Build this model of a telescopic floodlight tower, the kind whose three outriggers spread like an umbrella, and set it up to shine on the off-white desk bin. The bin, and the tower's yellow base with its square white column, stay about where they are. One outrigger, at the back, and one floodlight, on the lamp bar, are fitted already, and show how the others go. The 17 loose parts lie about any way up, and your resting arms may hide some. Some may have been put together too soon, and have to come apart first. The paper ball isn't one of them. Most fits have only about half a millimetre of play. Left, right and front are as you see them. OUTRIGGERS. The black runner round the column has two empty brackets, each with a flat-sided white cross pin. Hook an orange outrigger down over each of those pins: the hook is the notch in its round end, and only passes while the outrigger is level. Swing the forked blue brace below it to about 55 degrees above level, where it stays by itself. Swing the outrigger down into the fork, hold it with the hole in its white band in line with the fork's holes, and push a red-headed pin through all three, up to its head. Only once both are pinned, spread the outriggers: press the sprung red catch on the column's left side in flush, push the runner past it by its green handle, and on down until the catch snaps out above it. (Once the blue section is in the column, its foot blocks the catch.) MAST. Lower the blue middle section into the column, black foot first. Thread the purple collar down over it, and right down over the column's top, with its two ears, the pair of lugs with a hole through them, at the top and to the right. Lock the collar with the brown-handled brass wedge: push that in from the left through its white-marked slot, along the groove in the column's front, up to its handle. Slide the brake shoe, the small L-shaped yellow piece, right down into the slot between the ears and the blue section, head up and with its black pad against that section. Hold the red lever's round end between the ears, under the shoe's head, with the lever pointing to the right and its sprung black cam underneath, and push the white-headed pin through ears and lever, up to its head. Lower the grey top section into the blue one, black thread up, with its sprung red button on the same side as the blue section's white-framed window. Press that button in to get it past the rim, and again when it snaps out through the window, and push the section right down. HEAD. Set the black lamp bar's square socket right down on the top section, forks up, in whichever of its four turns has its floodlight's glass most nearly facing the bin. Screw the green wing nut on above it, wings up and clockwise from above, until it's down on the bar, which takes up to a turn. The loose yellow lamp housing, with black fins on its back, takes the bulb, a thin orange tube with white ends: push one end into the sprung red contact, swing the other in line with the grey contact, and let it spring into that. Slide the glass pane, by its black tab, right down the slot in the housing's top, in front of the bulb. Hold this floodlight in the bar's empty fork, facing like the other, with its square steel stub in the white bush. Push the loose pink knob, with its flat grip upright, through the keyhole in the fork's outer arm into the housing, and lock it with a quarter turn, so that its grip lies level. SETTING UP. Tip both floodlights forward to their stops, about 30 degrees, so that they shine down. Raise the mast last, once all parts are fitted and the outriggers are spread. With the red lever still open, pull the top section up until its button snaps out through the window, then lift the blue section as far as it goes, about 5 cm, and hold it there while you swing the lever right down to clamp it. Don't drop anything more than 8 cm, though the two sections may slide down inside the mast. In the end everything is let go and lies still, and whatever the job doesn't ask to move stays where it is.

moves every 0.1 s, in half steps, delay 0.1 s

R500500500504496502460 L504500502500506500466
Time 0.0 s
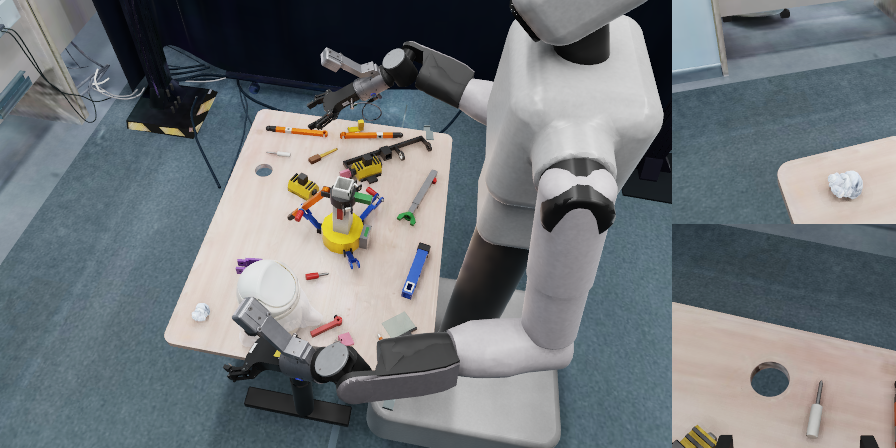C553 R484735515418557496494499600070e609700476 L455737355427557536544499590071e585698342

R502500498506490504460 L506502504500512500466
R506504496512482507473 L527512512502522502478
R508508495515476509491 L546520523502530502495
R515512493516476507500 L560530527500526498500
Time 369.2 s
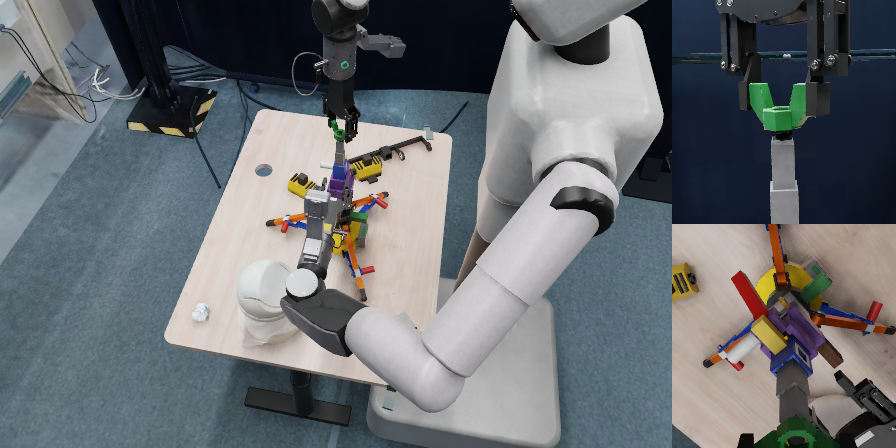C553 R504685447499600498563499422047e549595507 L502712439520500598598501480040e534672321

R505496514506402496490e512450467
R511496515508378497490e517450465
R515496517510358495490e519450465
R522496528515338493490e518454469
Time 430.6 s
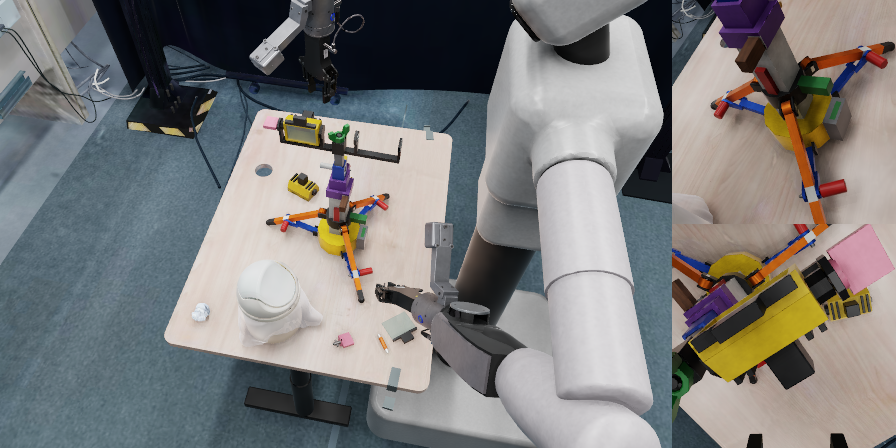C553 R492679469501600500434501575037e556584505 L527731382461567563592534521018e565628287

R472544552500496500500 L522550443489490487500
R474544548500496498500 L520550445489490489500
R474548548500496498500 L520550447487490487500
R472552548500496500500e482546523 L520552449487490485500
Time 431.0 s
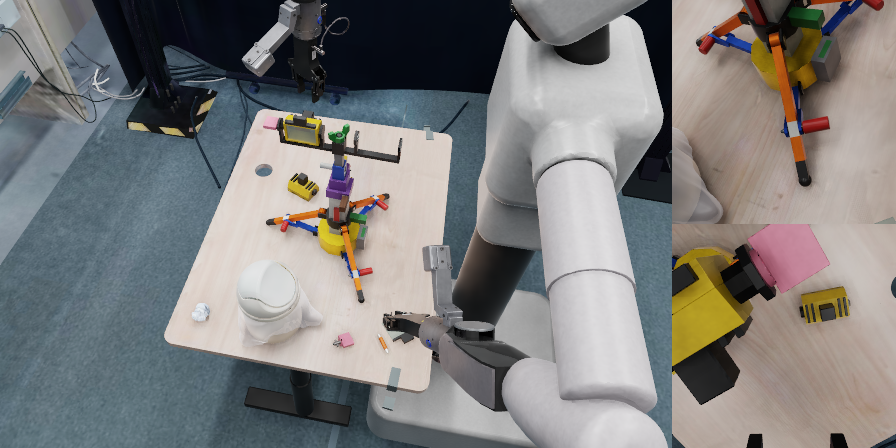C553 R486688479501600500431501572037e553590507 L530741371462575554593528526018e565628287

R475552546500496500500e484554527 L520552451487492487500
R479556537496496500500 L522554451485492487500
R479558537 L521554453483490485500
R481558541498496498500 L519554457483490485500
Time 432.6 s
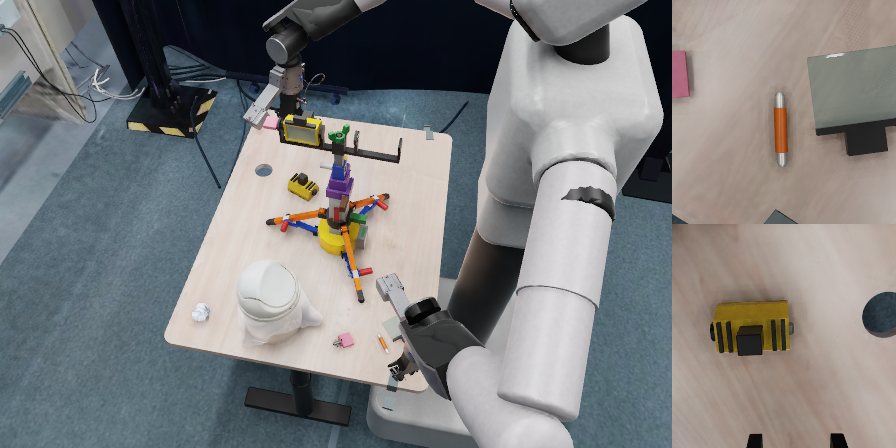C553 R476739497500600501420500561037e542629511 L537767357497600504592501539018e552649294

R511540481e500534498 L477488542494500496500
R509530481e504528502 L482496521
R510528479498500502500 L494500504
R514528479 L496500500
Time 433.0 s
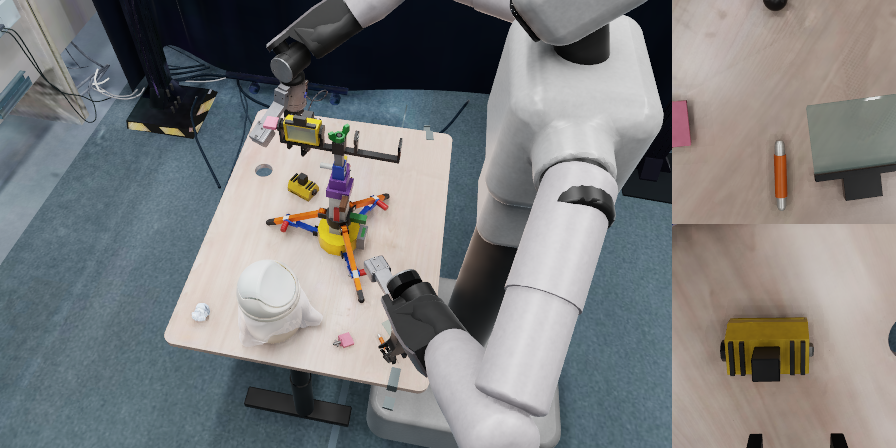C553 R477747493500600501419500559037e541635510 L535766363500600501592500539018e548654298

R511522481498498498500 L496498500
R509518485 L496498500
R505514488 L496500500
R505512490500498502500 L496500500e488494505
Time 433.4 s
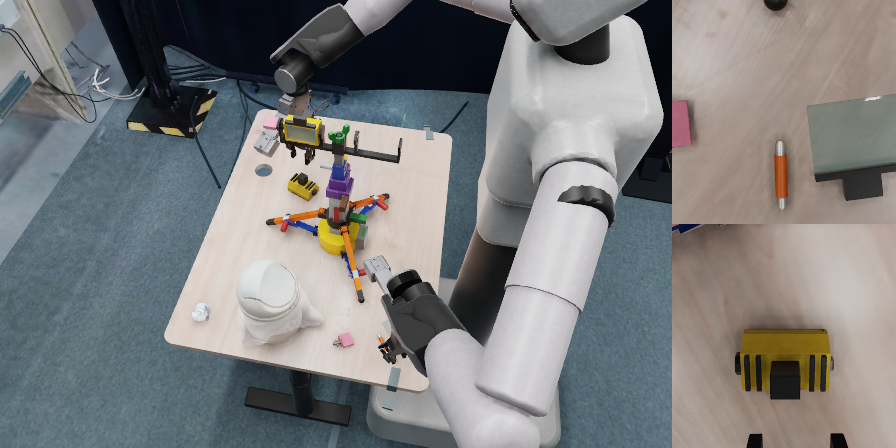C553 R480751491501600501419501558037e541637510 L535766363500600501592500539018e548654298

R503512488 L496498502e486494505
R507512486 L494498502
R505510488 L496500502
R503506490
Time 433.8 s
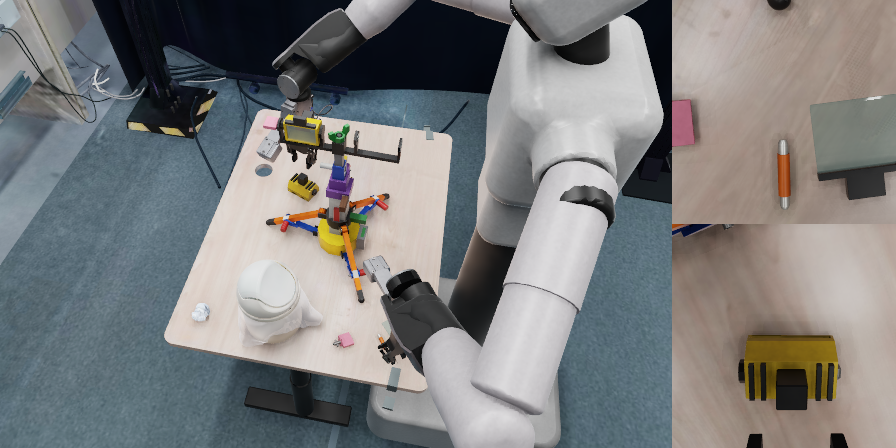C553 R480753490500600501418500558037e541638509 L535765363499600501592500539018e547653298

R500502494
hold
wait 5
R500518498 L495508516
R498538498500498498500 L488516531
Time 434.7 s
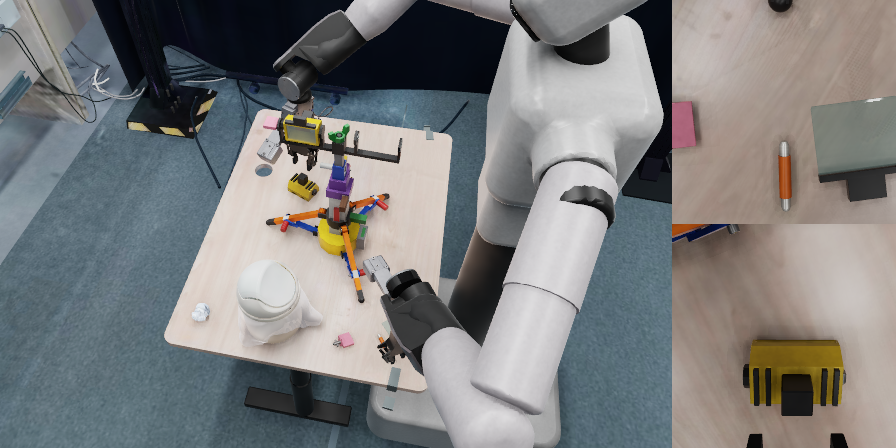C553 R480754489500600501418500558037e541640508 L534766364499600501592500539018e546655299

R500548500 L481524547
R502546502 L481526547
R504532504 L490518531502500498500
R504524504 L492518523
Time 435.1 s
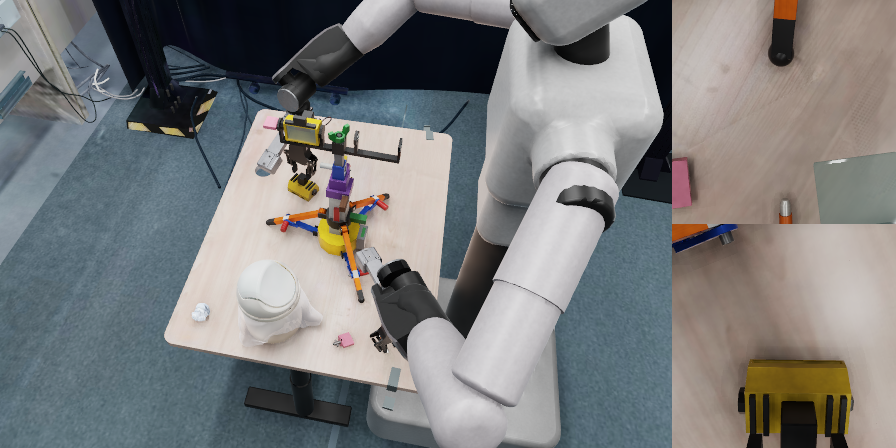C553 R480761488501600500418501557037e539644505 L531770371499600502592500539018e542660304

R502522504 L490520521
R502520504 L492518521e476510524
R502518504 L495518512e479504518
R502518504 L494518504
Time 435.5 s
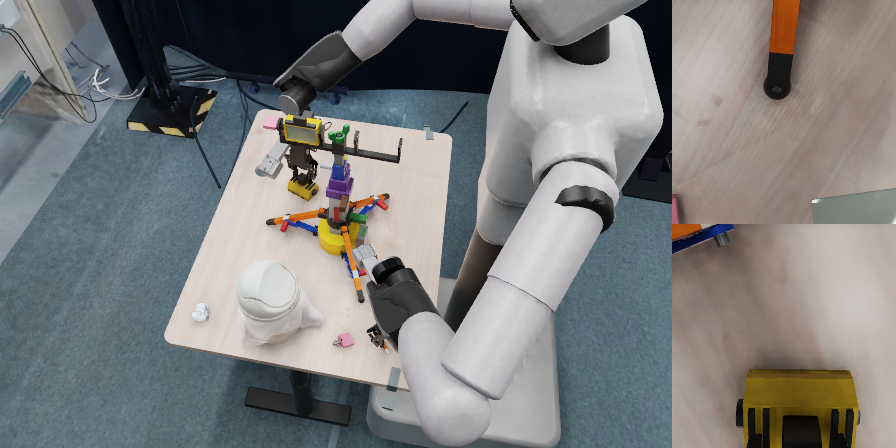C553 R480765488501600500418501557037e539647503 L530774376500600502592499539018e539663308

R502518504 L496516502
R502510504 L500514502
R502504506 L502514500
R502502506 L506516498
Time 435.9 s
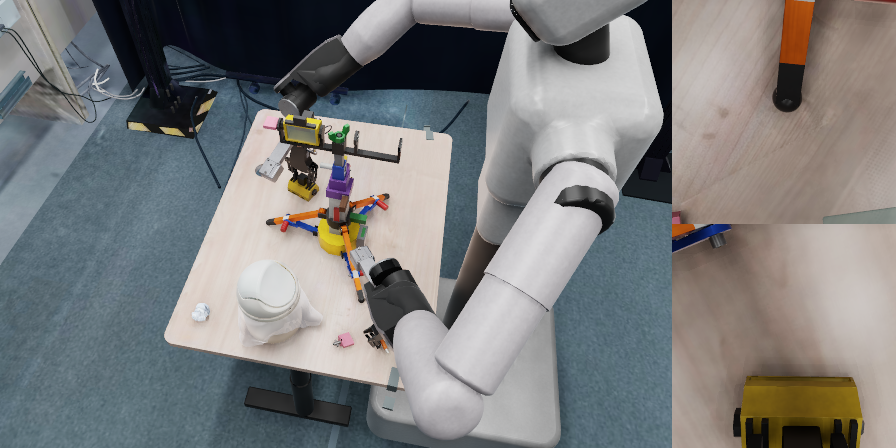C553 R480768488501600500418501557037e539649502 L528777376499600502592500539018e538664310

R502502504 L506512498
R502502504 L506508500500500498492e489496507
R502502504 L504506500500500500492e487496507
R502500504502498500472 L498502498498500502485
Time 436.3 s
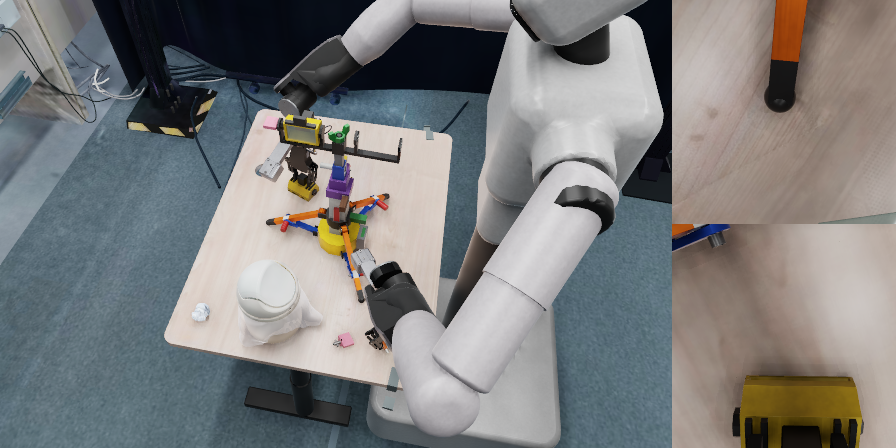C553 R480768488501600500418501557037e539649502 L529779376500600502592499539012e537664311

R502500504502498500472 L500500498500500500489
R502500504502498500482 L500500500500500500493
R500500504502500500489 L500500498500500500493
R502500504500500500489 L500500498500500500493
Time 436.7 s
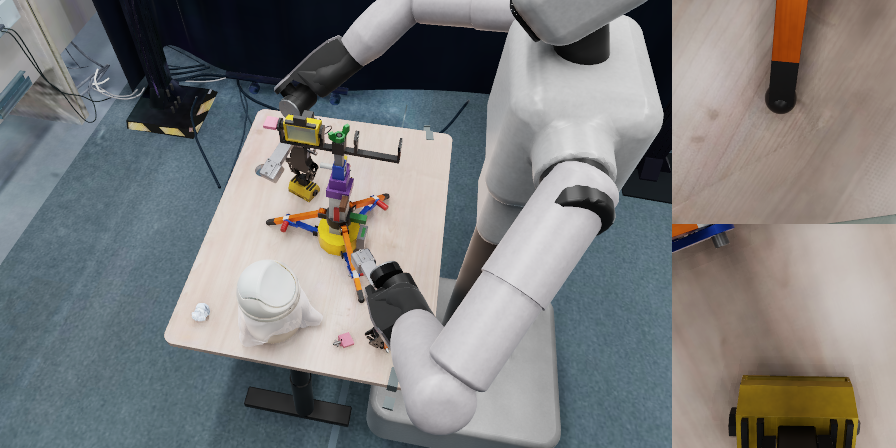C553 R480768488501600501417500556022e539649502 L529779376500600502592500539008e536664312

R502500506500500498489
R500500504
R498500504
R502502504
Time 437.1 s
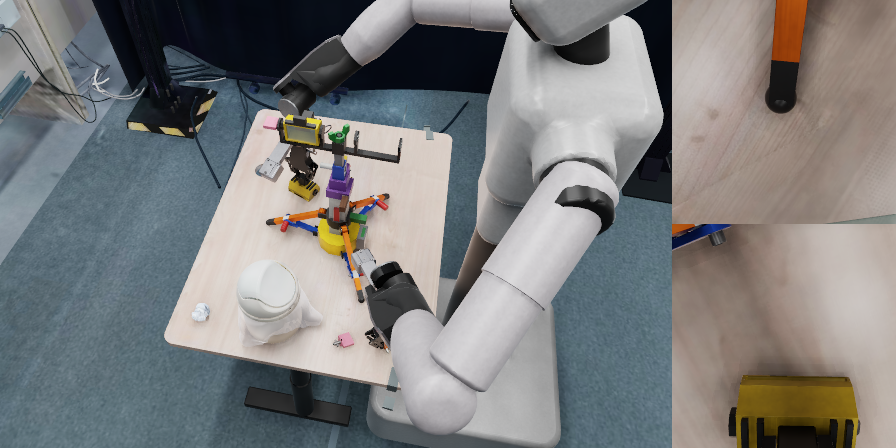C553 R480768488501600500418501557022e539648502 L529779376500600502592499539008e536664311

R502502504
R502502504
R502500506
R502500506
R500500504
R502502504
R502502504
R502500506
R502500504
R500500504
R502502504
R502502504
R502500504
R502500504
R502500504
R502502504
R502502504
R500500504
R500500504
R500500504
R502502504
R502502504
R502480506 L500480500
R502460506 L502460500
R491446519494498506490 L498456504509494493493
R484442529485496511490 L498460506517490485493
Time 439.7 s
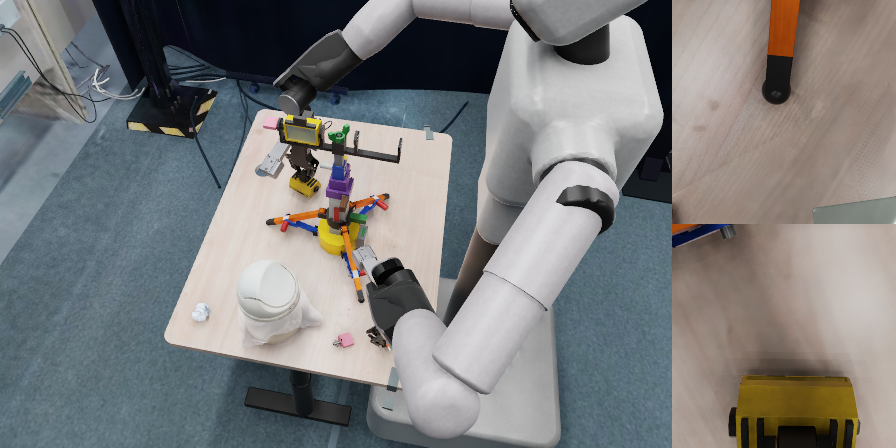C553 R480762489501600498417502555022e541645506 L531773377503600505592495540008e537661309

R491442541475496512490 L494468504521486484493
R499444542469496514490 L496474506523486482493
R513440543471496516490 L498474506523486482493
R523436536471496516490 L496470506523484482493
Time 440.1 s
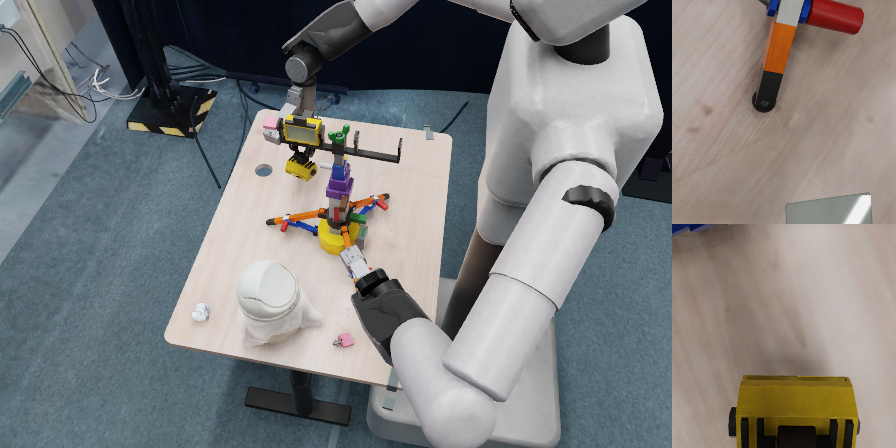C553 R480751496492597479414504551022e549638518 L531767379516596523585475546008e539654303

R517456519481498509490 L496480504515490489493
R521458516483498509490e553494538 L496480504513492491493
R532446502475494512490e571492545 L503470514519490485493
R533452512479498510490 L497474508515490487493
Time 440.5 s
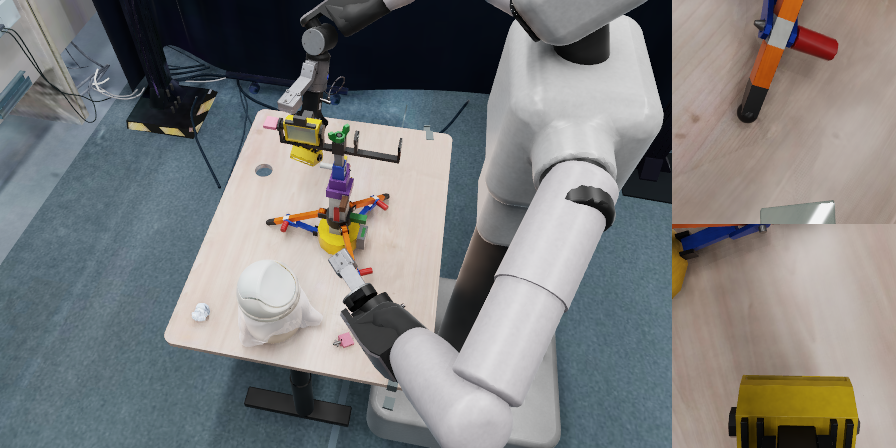C553 R486741499486592463412506547022e561635527 L533762381525590537578459547008e541650300

R538454507481498509490 L497472508513490489493
R540444495477496510490 L501466514517488487493
R542446499479498510490 L501466512517490487493
R553440492475496512490 L505460516519488483493
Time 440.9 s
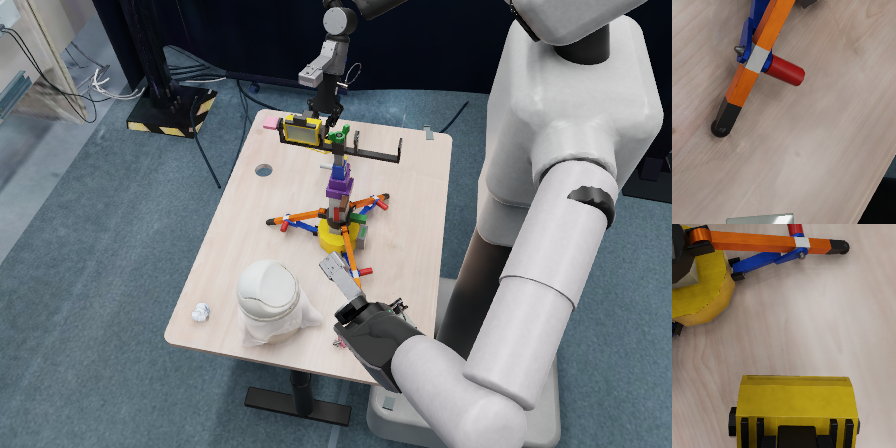C553 R494732499482585450411507544022e576633534 L534755384530582549570446547008e544647298

R568428481469494516490 L504450522524486480493
R576430476469496516490 L504446524526484480493
R577434468469496516490 L506444525526484480493
R565446463471496514490 L509452521521488482493
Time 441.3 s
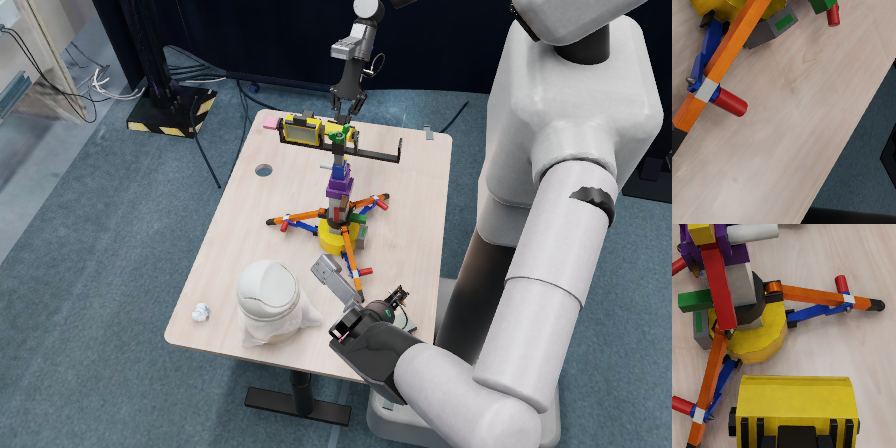C553 R509718493476569432408506538022e593631538 L536743390536566567556428541008e546645296

R555460464475496510490 L509462519517490485493
R553468462479496509490 L507466519515490485493
R551476456479496509490 L509466521517490485493
R550480448477496508490 L508466523517490485493
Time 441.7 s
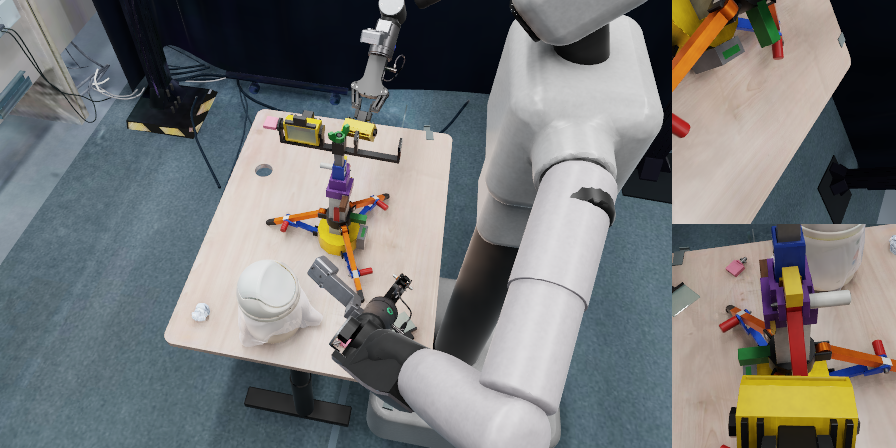C553 R520711485474555421406504534022e604631538 L538735394537552577545417534008e547645295

R550484448479496509490 L510470521515490485493
R544492443479496509490 L509470521517490485493e512510497
R539498439479496509490 L509470521517490485493e512512499
R539500437479496507490 L509474521517488485493
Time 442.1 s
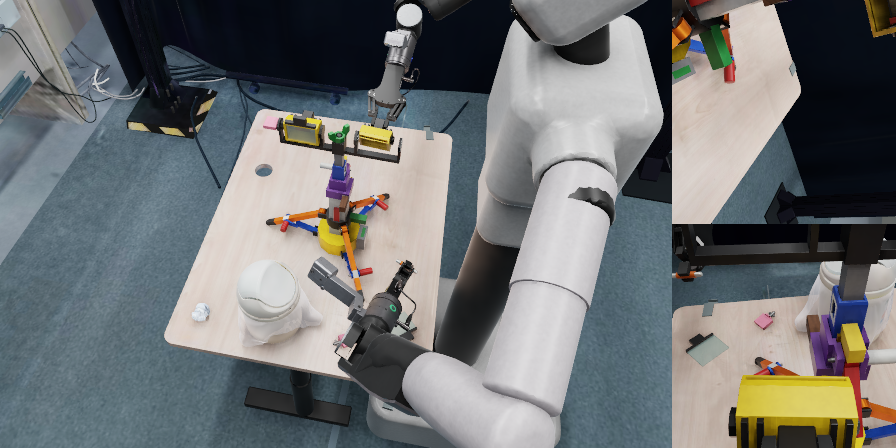C553 R528708474473540413405502531022e606631538 L539728399536538585533409526008e549646295

R533506432479496507490 L510476523517490485493
R527514430479494507490 L512478525517490483493
R527518428482494505490 L510478525517490483493
R523524430484494505490e462534499 L512482525515492483493
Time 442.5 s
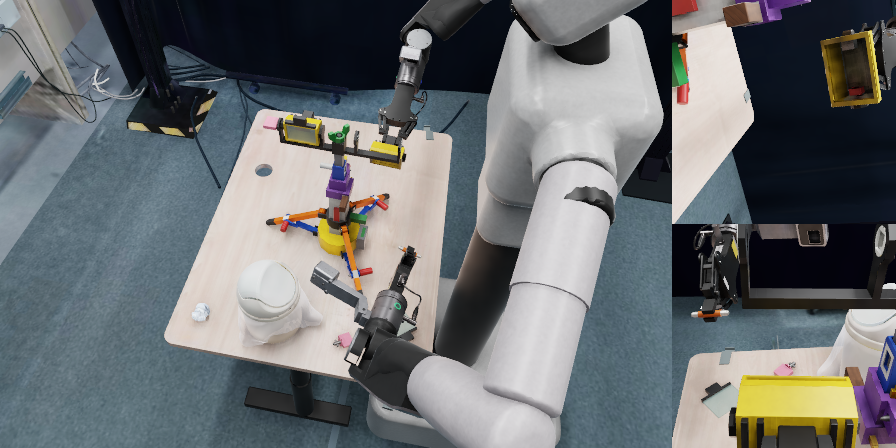C553 R533710460473526407404500528022e601634538 L541722404532522592521404516008e549648295

R519526429484494505490e458544495 L512486525517492485493
R513528431484496503490 L512486525517490485493
R511534433486496503490 L512492525515490483493
R505534434486496505490 L512494525517492483493
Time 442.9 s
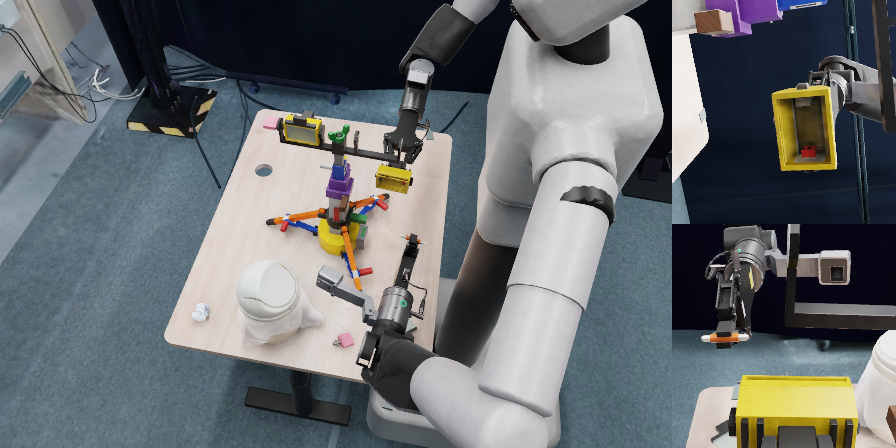C553 R535715447474515404403498526022e591642536 L542718409527507596510401505008e549653297

R507534438488496503490 L510498525517492485493
R505522460492496501490 L509502515509494491493
R500518470494498502490 L506504506
R494518471494500504490e493538485
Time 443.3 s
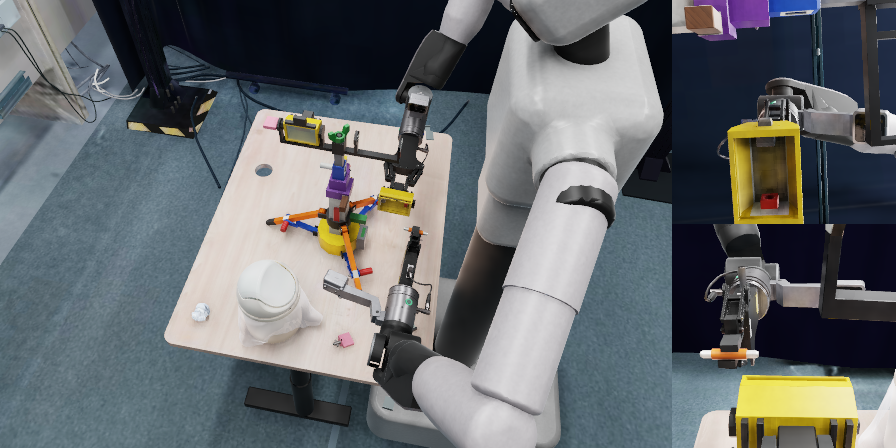C553 R535720438476508403403498524022e584651533 L543718412524498597504400497008e548657299

R498516470494498504490e497540486
R498514476
R497510480496500500490
R495508486
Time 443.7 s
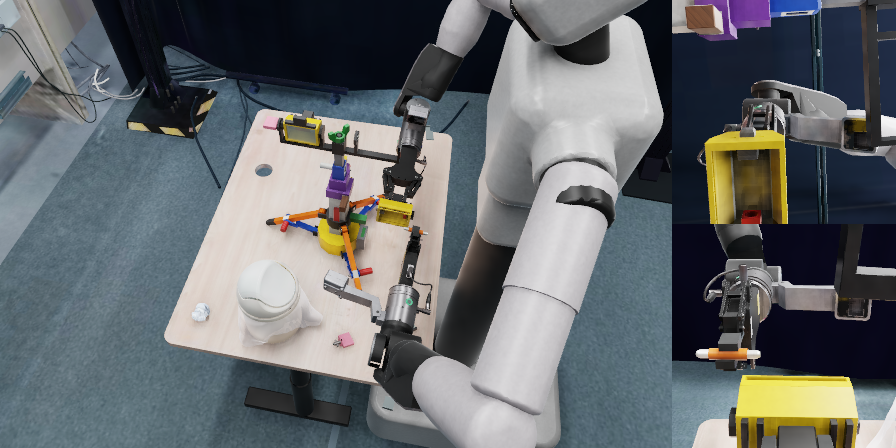C553 R535723432477505403403498523022e582656531 L543718412524498597504400497008e548657299

R497506488496500502490
R495506488
R497506486498500502490e507522490
R497504488498500502490e509522493
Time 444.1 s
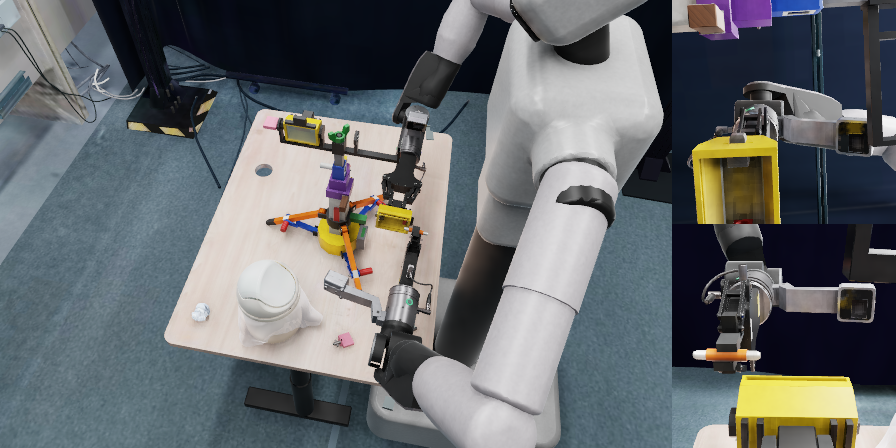C553 R534724430477503403403497523022e581659529 L543718412524498597503400497008e548657299

R498504494
hold
hold
hold
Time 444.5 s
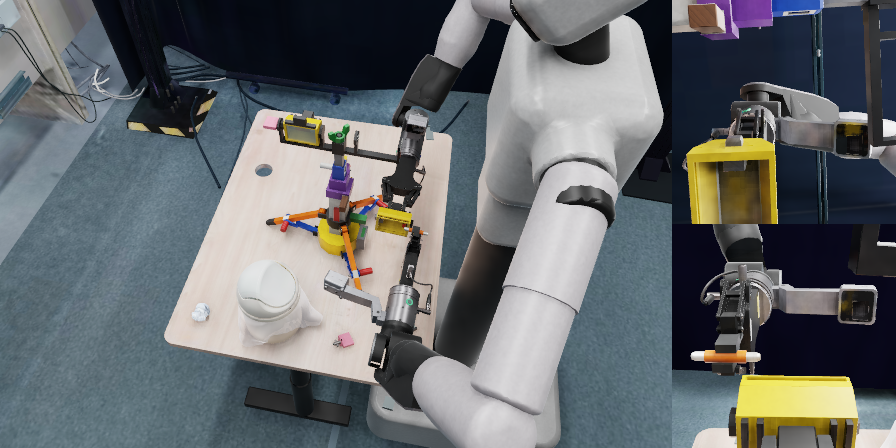C553 R534725429477502403403497523022e582661529 L543718412524498597503400497008e548657299

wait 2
L492504501500492500493
L482508505500484498493
L480510505500482498493
L480510505500482500493
L477510506500482500493
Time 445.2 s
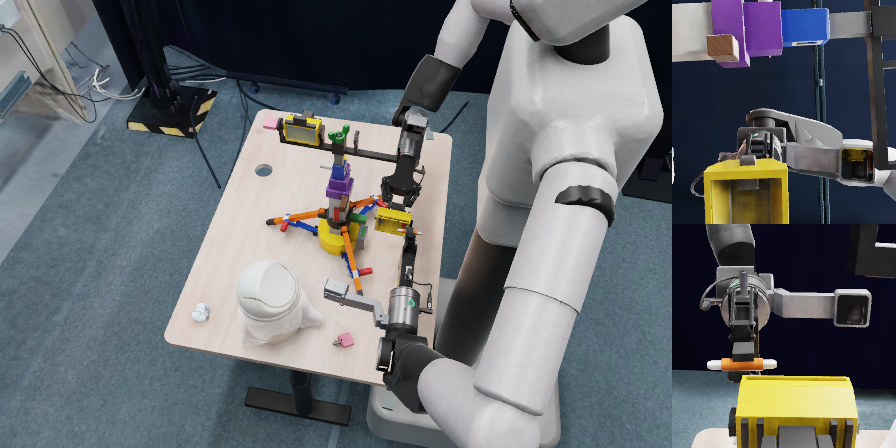C553 R534725429477502403403497523022e582661529 L539720413511498599503400498008e549658299

L479508507500482500493
L479508507500482500493
L479508507500482498493
L479508507502482498493
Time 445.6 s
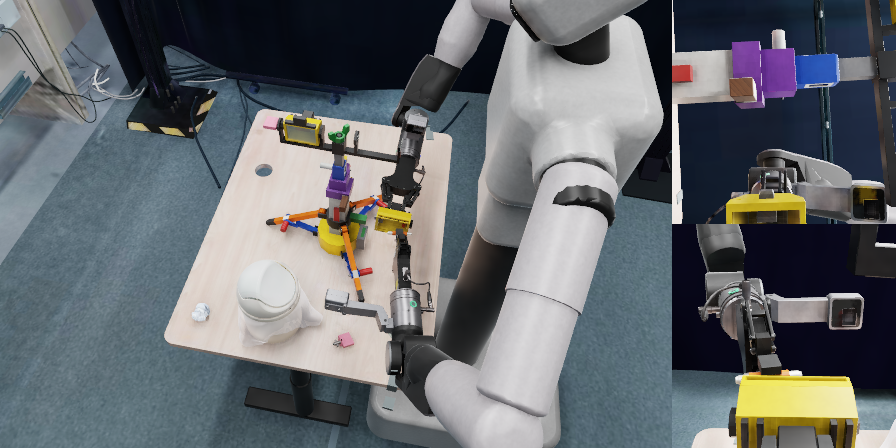C553 R534725429477502403403497523022e582661529 L534723414497499600503400499008e551660299

L479508507502482500493
L479508507500482500493
L479508507500482500493
L492502505500490500493
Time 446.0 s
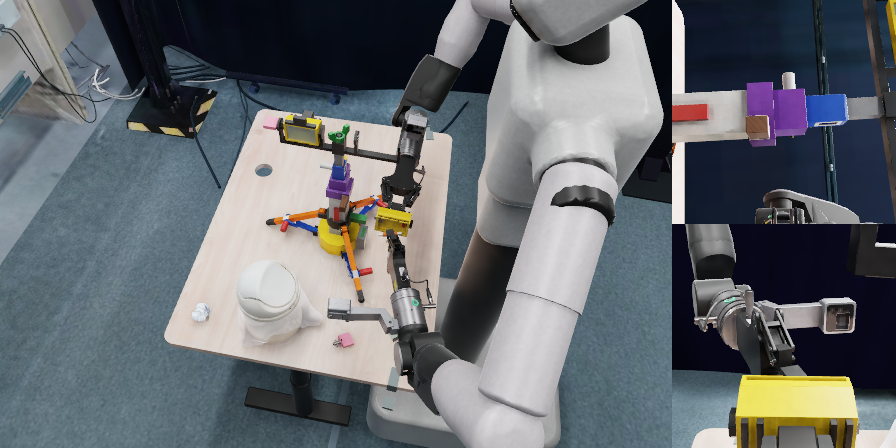C553 R534725429477502403403497523022e582661529 L529725415484499599503400499008e552662300

L499502512500494500493
L497500516
L499498518502496500493
L499496516
